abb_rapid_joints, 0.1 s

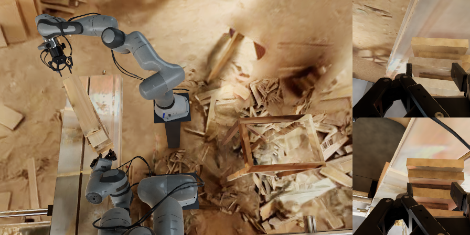R joints 119 -77 -115 -53 -24 80 -126, 612 -488 111, -17 69 -71, -93 -35 -11, 56. L joints -90 -44 87 -171 -11 176 79, 337 39 118, 9 -71 -70, 94 29 -17, 56. Camera -33 322 1355, -2 -35 -94, -100 7 0
T_ROB_R: MoveAbsJ [119.1,-77.0,-115.3,-52.9,-24.5,80.1,-125.9], vmax, fine, tool0;
T_ROB_R: g_MoveTo 55.9;
T_ROB_L: MoveAbsJ [-89.7,-44.1,86.5,-170.7,-10.7,175.7,79.1], vmax, fine, tool0;
T_ROB_L: g_MoveTo 56.0;

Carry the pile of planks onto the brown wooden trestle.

T_ROB_R: MoveAbsJ [119.4,-79.2,-115.8,-52.2,-25.6,81.5,-127.1], vmax, fine, tool0;
T_ROB_R: g_MoveTo 56.2;
T_ROB_L: MoveAbsJ [-98.4,-45.5,96.0,-170.1,-10.7,182.4,82.9], vmax, fine, tool0;
T_ROB_L: g_MoveTo 56.2;
